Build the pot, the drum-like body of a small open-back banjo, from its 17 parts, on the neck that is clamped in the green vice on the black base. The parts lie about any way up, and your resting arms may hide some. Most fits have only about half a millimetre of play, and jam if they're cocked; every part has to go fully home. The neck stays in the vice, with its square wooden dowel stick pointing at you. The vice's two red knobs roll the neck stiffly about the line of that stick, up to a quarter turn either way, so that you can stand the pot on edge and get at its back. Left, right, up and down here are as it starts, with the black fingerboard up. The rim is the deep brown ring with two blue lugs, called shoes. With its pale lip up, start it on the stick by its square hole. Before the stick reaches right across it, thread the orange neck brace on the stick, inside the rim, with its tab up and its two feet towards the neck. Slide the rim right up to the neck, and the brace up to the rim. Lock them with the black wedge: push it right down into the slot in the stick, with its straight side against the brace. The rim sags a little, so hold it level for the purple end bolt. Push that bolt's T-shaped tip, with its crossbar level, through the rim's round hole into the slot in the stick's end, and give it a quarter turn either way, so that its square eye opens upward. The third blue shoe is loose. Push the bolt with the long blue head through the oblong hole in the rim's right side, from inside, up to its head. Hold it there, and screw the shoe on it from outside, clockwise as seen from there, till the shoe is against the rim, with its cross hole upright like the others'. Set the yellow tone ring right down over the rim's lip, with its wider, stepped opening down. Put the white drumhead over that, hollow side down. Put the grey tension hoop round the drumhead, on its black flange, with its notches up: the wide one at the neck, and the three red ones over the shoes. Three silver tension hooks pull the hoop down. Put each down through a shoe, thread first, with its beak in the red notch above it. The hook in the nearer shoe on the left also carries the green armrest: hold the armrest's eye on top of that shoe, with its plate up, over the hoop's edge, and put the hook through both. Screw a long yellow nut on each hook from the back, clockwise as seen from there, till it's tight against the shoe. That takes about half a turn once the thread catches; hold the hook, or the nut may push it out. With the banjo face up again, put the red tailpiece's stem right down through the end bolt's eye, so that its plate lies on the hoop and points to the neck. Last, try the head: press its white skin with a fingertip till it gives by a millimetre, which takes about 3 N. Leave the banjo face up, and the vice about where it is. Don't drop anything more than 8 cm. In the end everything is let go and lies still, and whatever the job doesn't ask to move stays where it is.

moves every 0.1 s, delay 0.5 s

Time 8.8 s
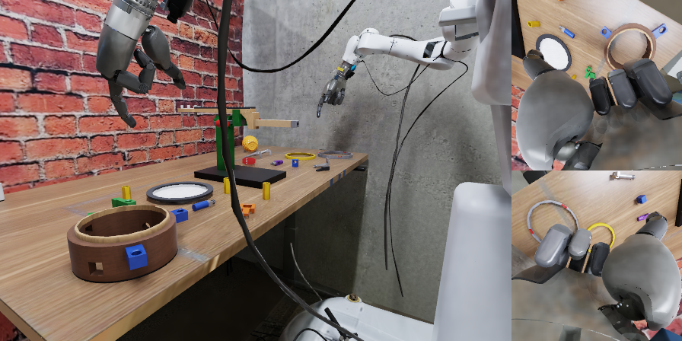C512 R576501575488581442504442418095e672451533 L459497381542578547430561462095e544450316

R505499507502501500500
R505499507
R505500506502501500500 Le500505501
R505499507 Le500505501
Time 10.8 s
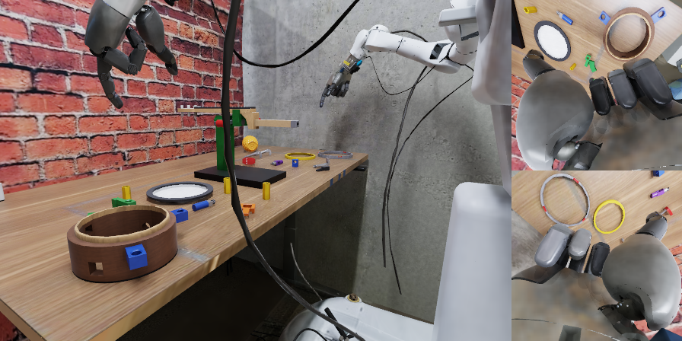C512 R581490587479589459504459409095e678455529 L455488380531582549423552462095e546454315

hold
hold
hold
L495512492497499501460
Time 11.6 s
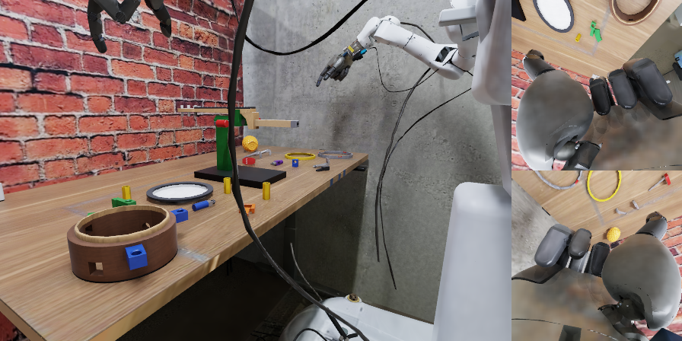C512 R577473589466591478509480402095e680460526 L452472382511585551413533464095e550459314

L490531481493496500500
L491532482492496500500
L490532481492497500500
L491531481492497500500
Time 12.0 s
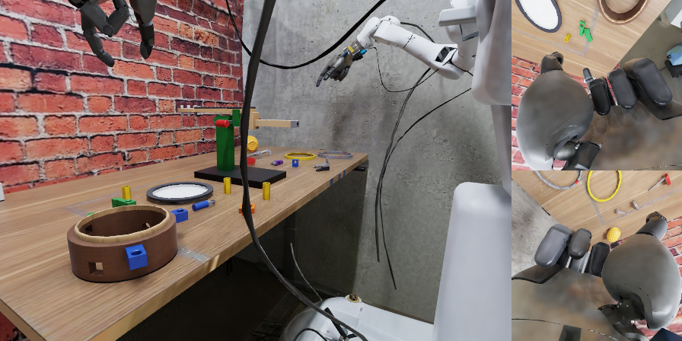C512 R577473589466592478509480402095e680459526 L448479376508588546413529460039e552460314

L491532481491496500500
L491532481490496500500
L491532481490496500500
L491532482490497501500
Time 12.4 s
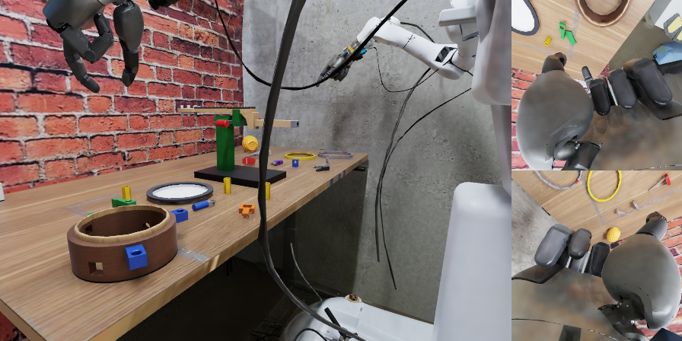C512 R577473589466592478509480402095e680459526 L443491369504593537415523453035e553461314

L491532483489497501500
L493531483490496500500
L493532485490497500500
L494531488491498500500
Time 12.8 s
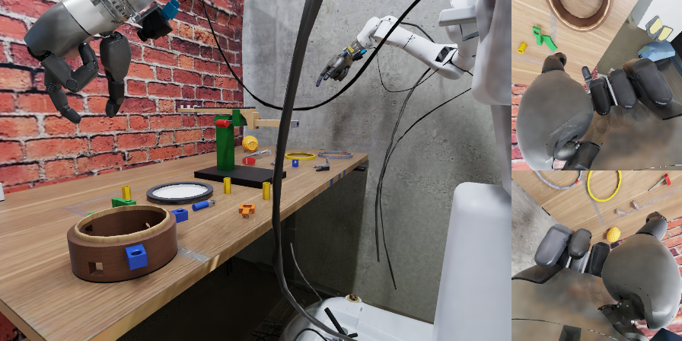C512 R577473589466592478509480402095e680459526 L439503361502597526417516446035e552461314

L496528490492498499500
L496521492494499500500
L497516496497499500500e499513506
L499514498e501514506
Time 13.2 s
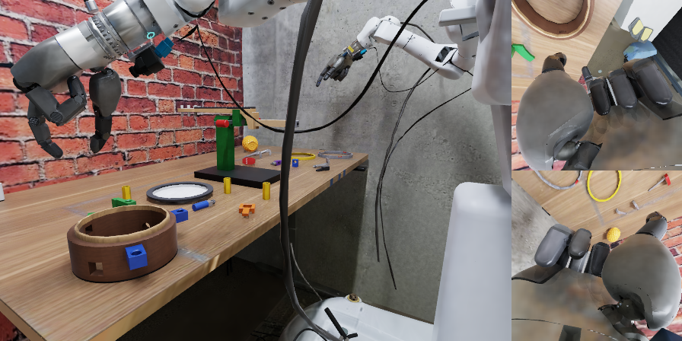C512 R577473589466592478509480402095e680459526 L436515354500599512420507440035e549461316

L500514501
L499510500499500500500
L499508500
L499508500
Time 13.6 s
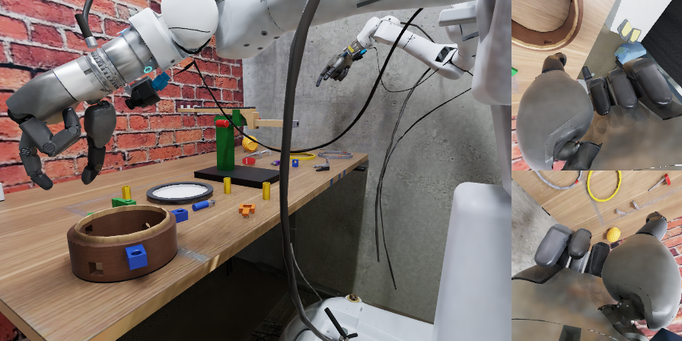C512 R577473589466592478509480402095e680459526 L433525350499600501421500438035e547463318

L499508499
L499508499
L499506500
L500503500
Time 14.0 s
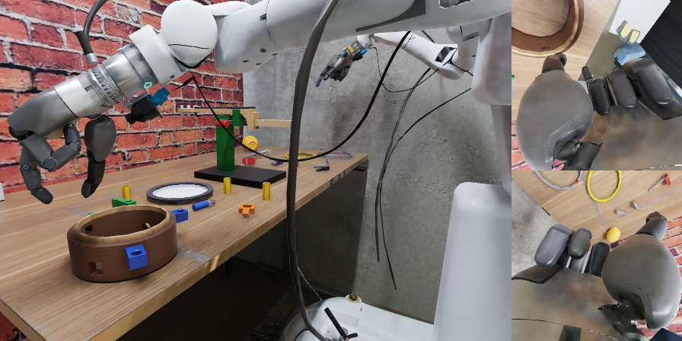C512 R577473589466592478509480402095e680459526 L434530350500600500422500438035e547466320

hold
hold
hold
L500512500
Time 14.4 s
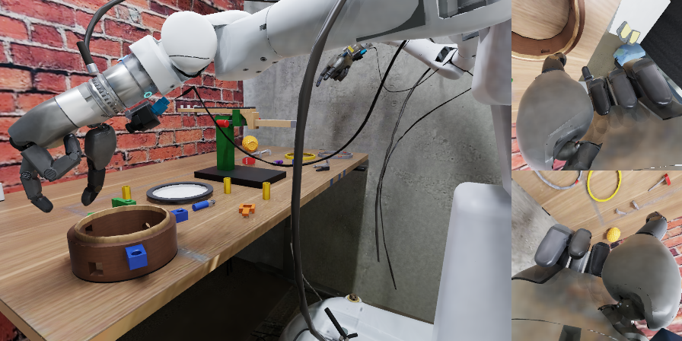C512 R577473589466592478509480402095e680459526 L433533350500600500422500438035e547468321

L500521500
L502523500
L501518500
L499514500
L500513500
L500511500
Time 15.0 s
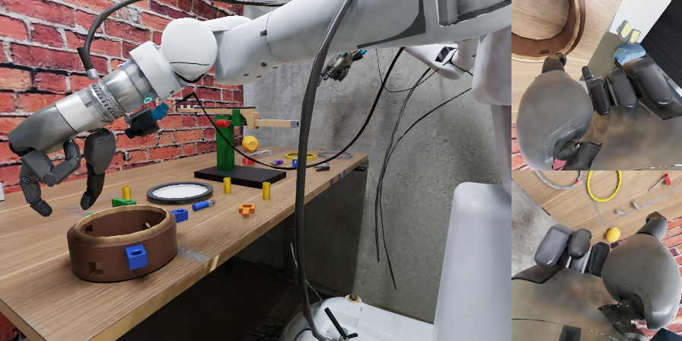C512 R577473589466592478509480402095e680459526 L433535350499600500422500438035e547470321

L500509500
L500508500
L500508500
L499508500
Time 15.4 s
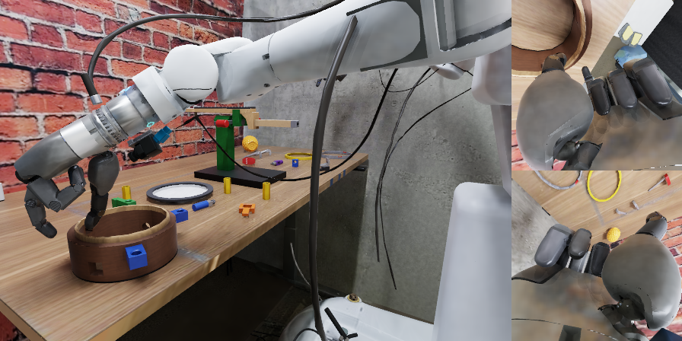C512 R577473589466592478509480402095e680459526 L434543350500600500422500438035e548473323

L500507500
L500504500
hold
hold
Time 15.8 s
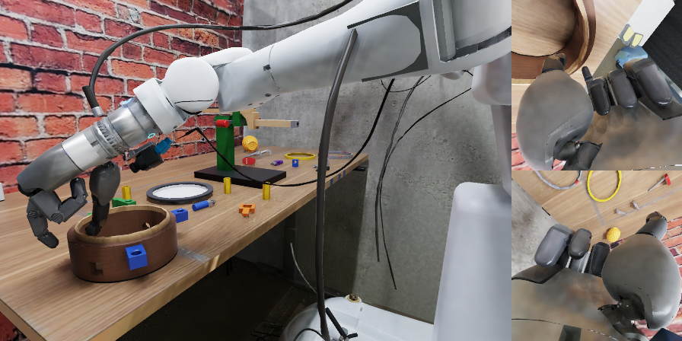C512 R577473589466592478509480402095e680459526 L434546349500600500422500438035e548475324

hold
hold
L500500501499500500465
L500500501499500500465
